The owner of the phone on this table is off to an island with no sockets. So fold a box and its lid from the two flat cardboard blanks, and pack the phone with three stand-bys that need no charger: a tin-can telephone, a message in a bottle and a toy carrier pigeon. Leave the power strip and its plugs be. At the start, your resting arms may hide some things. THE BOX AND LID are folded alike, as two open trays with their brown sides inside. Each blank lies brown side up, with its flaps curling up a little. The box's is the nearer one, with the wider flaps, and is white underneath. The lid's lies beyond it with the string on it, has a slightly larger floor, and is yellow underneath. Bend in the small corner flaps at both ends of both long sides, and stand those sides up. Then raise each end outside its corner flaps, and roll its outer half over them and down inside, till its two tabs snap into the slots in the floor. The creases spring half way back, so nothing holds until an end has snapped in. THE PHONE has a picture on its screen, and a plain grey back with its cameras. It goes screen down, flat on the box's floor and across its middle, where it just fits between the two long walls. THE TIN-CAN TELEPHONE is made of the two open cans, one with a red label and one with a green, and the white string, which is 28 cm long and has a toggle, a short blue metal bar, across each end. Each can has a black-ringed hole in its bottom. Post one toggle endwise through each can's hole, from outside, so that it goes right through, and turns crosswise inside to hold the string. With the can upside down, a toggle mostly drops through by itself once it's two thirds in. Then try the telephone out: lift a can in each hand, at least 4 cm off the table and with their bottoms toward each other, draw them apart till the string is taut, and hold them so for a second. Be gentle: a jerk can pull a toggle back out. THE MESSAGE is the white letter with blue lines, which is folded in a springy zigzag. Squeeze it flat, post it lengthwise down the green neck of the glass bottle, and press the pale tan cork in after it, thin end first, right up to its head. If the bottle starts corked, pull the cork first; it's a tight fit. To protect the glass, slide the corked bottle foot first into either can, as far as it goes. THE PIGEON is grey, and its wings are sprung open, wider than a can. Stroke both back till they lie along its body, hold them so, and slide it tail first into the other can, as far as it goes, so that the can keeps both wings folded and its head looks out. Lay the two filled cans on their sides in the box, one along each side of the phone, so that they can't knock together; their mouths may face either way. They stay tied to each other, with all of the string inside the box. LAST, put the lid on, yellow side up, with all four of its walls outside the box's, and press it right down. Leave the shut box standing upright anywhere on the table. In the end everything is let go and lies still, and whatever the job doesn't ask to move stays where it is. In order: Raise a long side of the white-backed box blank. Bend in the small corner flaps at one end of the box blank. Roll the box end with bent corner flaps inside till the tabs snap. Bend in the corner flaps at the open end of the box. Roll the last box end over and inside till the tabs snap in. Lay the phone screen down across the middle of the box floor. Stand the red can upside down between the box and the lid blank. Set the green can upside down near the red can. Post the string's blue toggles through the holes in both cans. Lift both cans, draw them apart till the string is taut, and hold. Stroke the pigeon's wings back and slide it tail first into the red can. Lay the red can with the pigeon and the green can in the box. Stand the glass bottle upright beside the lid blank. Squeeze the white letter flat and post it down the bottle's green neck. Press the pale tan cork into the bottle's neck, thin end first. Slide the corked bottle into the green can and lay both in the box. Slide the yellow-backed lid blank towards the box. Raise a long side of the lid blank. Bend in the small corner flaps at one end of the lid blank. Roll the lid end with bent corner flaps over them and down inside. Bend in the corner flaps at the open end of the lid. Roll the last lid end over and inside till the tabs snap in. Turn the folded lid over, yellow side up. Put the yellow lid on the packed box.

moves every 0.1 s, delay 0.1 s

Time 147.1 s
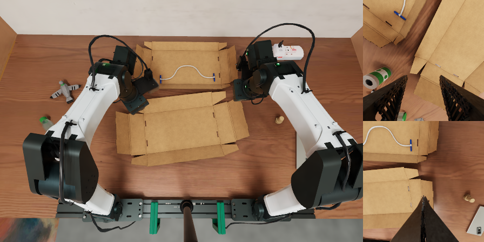C572 R552666333494596527599503512000 L462673327508598516556509418066

R489517509498501497500 L518517512499518504500
R490516507497501497500 L517515511499517504500
R491514508498501497500 L516513511499516504500
R490516509497501497500 L518515512499516503500
R493515504497501497500 L513514505498512502500
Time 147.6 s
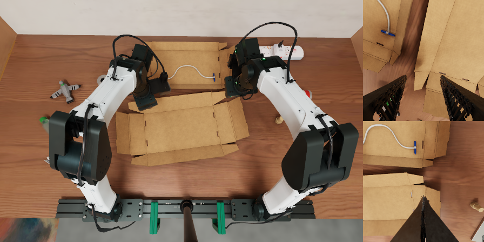C572 R547673338494597524599503514000 L470681333505599511533509406068

R494512503498501497500 L510511503498510502500
R494510503498501497500 L510509505499509502500
R493511504498501497500 L511509505499509502500
R494512503498501497500 L511510503498509502500
R495512501498501497500 L509510502498508502500
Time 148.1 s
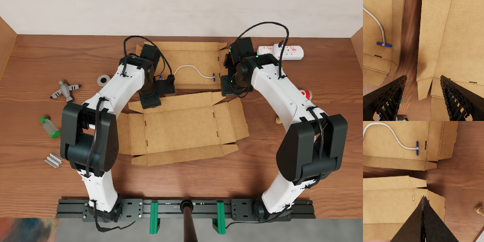C572 R545675340494597522599503514000 L473684335504599510522509403068

R495510502498501497500 L509509502498507502500
R494509503498500497500 L509509502498507502500
R495509502498500497500 L508508501498506501500
R497509499498501497500 L506507500498505501500
R498508497498501497500 L504505499499503501500
